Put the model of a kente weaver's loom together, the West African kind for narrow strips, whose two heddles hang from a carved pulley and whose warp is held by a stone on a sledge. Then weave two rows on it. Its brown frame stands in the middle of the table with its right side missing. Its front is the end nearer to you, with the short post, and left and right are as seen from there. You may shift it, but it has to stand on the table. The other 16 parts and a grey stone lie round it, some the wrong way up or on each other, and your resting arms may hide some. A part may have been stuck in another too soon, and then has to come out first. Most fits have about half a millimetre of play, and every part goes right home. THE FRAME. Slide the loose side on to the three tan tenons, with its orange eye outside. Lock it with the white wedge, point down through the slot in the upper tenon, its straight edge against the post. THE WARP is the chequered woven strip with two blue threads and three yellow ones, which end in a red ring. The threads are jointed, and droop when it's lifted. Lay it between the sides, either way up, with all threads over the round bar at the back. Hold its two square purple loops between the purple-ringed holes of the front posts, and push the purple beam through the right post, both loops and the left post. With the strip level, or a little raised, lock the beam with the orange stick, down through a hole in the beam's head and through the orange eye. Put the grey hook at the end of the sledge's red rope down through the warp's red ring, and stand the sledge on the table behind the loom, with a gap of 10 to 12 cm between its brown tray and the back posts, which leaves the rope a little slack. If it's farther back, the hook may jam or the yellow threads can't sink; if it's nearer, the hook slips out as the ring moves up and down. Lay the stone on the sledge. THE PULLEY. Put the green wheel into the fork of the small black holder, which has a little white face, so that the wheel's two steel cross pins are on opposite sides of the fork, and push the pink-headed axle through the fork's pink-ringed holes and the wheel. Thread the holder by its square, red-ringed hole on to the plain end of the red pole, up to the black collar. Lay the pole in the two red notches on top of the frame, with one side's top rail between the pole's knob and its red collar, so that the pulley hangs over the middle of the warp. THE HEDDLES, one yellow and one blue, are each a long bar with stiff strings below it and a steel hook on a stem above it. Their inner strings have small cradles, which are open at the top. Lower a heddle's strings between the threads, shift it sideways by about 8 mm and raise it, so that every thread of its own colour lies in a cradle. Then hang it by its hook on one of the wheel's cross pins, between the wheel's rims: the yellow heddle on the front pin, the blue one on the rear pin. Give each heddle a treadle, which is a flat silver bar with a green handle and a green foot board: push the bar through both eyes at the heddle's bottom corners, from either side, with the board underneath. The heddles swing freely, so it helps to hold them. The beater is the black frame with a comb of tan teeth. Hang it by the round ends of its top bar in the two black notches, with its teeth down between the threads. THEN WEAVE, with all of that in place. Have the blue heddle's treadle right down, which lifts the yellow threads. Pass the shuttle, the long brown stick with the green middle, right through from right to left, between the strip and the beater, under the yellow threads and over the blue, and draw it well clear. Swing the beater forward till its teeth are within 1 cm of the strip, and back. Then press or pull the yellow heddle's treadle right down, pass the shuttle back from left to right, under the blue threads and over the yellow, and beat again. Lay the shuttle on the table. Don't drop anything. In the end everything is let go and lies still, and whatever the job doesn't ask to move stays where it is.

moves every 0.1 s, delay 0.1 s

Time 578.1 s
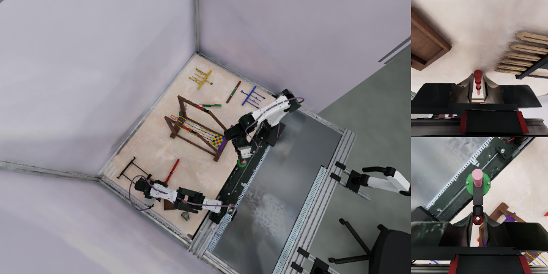C574 R551786308509577437403492477025 L435823262500600501411500546020

R501487500515485523490 L502486501
R501488501516485523490 L503472501501501500490
R500487501516485524490 L509463505505503503490
R499486501515485524490 L513454510509505505490
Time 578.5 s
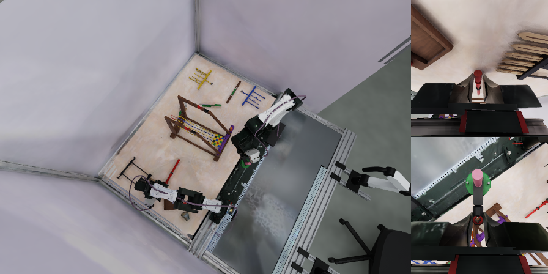C574 R553785306503586448411479459025 L436823262502600500412501547020

R497485501515485524490 L521450517515508510490
R497484500515485524490 L531454522520511511490
R496483500515485525490 L537462526523513511490
R496483500514485525490 L535466531525515512490
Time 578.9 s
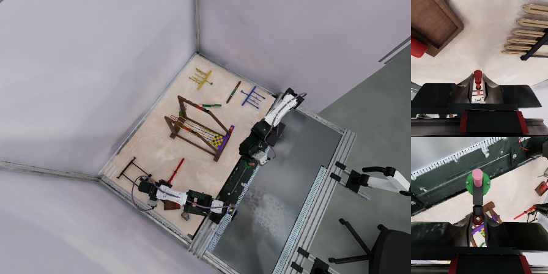C574 R556783305495592460424470442025 L445812263496599510415492552020

R494485502510490520490 L518473527520511511490
R494485503510491520490 L517472529521512512490
R495485502512490521490 L519471530523512513490
R496487501510491517490 L518476526520511510490
